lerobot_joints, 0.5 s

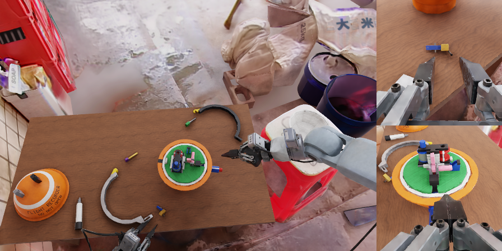R joints -147 -21 86 102 63 9 -39, 426 -112 602, 16 86 -49, 98 -18 1, 0. L joints 158 23 -36 -130 -35 -35 -51, 245 141 493, 68 -56 -48, -63 -78 2, 28. Camera 103 31 1381, 50 -4 -87, -8 -100 0
{"right_j1.pos": -147.3, "right_j2.pos": -20.7, "right_j3.pos": 85.7, "right_j4.pos": 102.4, "right_j5.pos": 63.4, "right_j6.pos": 8.8, "right_j7.pos": -39.1, "right_grip.pos": 0, "left_j1.pos": 157.6, "left_j2.pos": 23.3, "left_j3.pos": -35.9, "left_j4.pos": -129.6, "left_j5.pos": -35.1, "left_j6.pos": -34.5, "left_j7.pos": -50.9, "left_grip.pos": 28}

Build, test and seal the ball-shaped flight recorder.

{"right_j1.pos": -147.3, "right_j2.pos": -20.7, "right_j3.pos": 85.7, "right_j4.pos": 102.4, "right_j5.pos": 63.4, "right_j6.pos": 8.8, "right_j7.pos": -39.1, "right_grip.pos": 0, "left_j1.pos": 161.4, "left_j2.pos": 27.5, "left_j3.pos": -43.4, "left_j4.pos": -125.9, "left_j5.pos": -41.7, "left_j6.pos": -36.4, "left_j7.pos": -47.0, "left_grip.pos": 22}
